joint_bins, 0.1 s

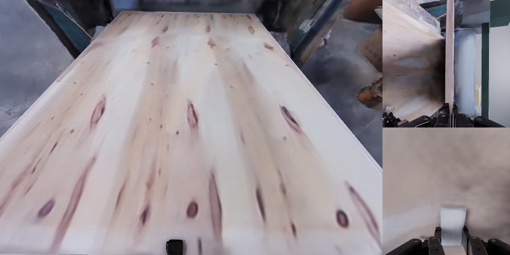R joints 77 -68 105 -133 -57 -77, 646 -196 112, 22 51 -83, -91 41 1, 32. L joints 0 -111 96 -74 -22 0, 379 8 562, 93 0 -38, 38 0 93, 6. Camera 466 -11 866, 34 -1 -94, 1 -100 1

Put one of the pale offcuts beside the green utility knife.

128 127 127 130 128 128 1 128 128 128 128 128 128 0
